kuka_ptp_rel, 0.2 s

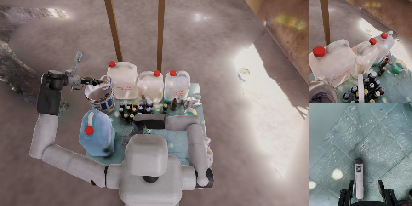R joints 80 3 -105 -83 10 36 63, 330 107 63, 0 8 -100, 72 69 6, 49. L joints -119 68 96 -74 -69 62 -56, 530 325 470, 50 -57 -65, -59 -77 22, 11. Camera -166 -13 1310, 55 0 -84, 2 -100 1

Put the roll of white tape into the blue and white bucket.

R: PTP_REL {A1 0.16, A2 -0.25, A3 -1.78, A4 0.49, A5 -1.44, A6 -0.43, A7 2.52}
R: GRIP(50.4)
L: GRIP(0.0)
